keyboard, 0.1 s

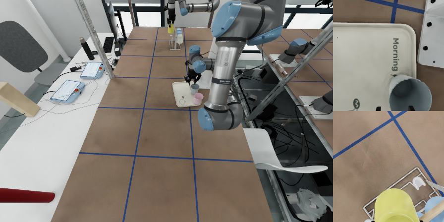R 52 677 1713, 0 100 0, 58 0 82, 62. L 216 784 843, 10 99 2, 99 -10 13, 42. Camera 914, -1 82 58, 100 1 0

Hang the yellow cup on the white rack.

R> f6 x22 L> f4
